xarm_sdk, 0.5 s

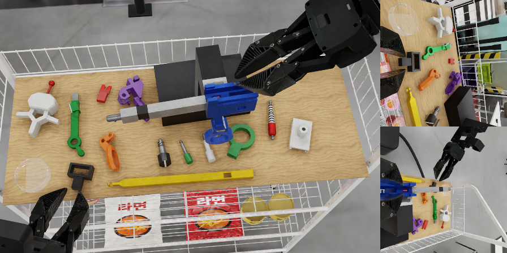R 555 -62 252, -8 77 -63, 100 7 -4, 11. L 468 224 49, 84 -21 -49, -26 -96 -3, 20. Camera 239 38 774, 43 -3 -90, -8 -100 0
right.set_servo_cartesian([555.1, -62.3, 251.8, -176.2, -50.9, 91.3])
right.set_gripper_position(103)
left.set_servo_cartesian([467.6, 224.0, 48.6, -176.1, -60.4, -18.5])
left.set_gripper_position(183)

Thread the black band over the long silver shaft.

right.set_servo_cartesian([555.2, -62.3, 251.8, -176.2, -50.9, 91.3])
right.set_gripper_position(96)
left.set_servo_cartesian([463.0, 226.6, 40.5, -179.0, -60.7, -13.3])
left.set_gripper_position(191)
